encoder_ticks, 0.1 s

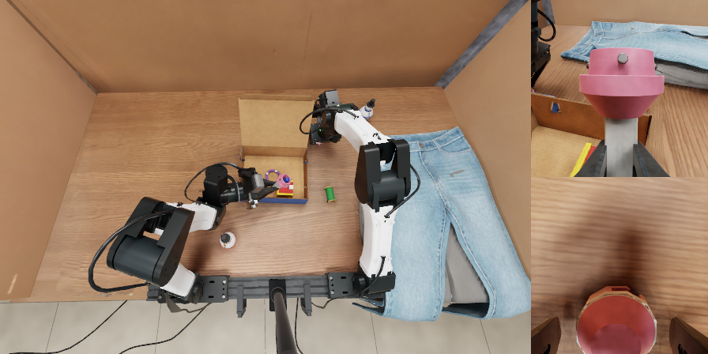R joints 9 136 105 -43 0 2, 509 -181 21, 26 3 -96, 11 -99 -1, 60. L joints -18 102 28 53 59 18, 281 0 134, 17 -97 -18, -98 -18 0, 16. Camera 43 25 826, 36 0 -93, -3 -100 -1
2146,3598,3238,1557,2046,2065,60,1842,3210,2362,2654,2723,2253,16

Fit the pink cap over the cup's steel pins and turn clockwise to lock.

2146,3598,3238,1557,2046,2065,57,1842,3210,2362,2654,2723,2253,0
